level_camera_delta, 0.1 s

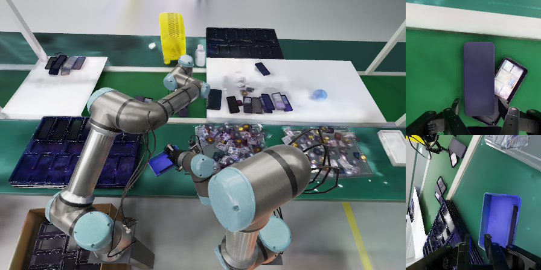R -138 907 511, -52 67 53, 47 74 -48, 26. L -94 1016 946, -10 99 5, -99 -9 -7, 67. Camera 1039, 2 82 57, 100 -3 0

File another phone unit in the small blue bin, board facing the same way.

R500500500500500500499 L499504500500500500499
